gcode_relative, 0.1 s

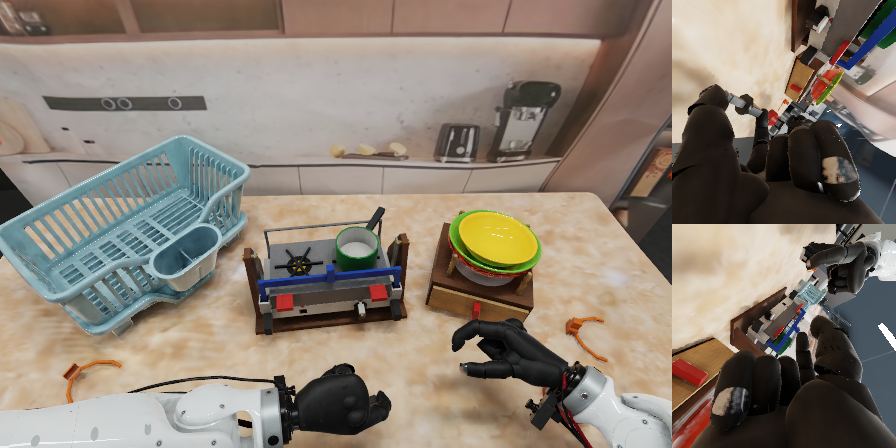R 343 -190 148, -20 98 -1, -98 -19 5, 20, tips -2 -137 182, -5 -162 183, -10 -140 106, 3 -137 95, 18 -130 87. L 304 -43 75, 25 -36 -90, 24 -88 42, 46, tips -15 125 186, -10 184 183, -15 141 92, 4 140 85, 17 139 82. Camera 92 -13 692, 70 2 -71, 2 -100 -1

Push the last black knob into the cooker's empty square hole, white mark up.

T1 G91 G1 X-2.4 Y15.6 Z-6.5 A0.1 B-0.6 C0.6 S25.0
T2 G91 G1 X1.6 Y2.4 Z2.8 A-2.5 B-0.7 C0.4 S0.2
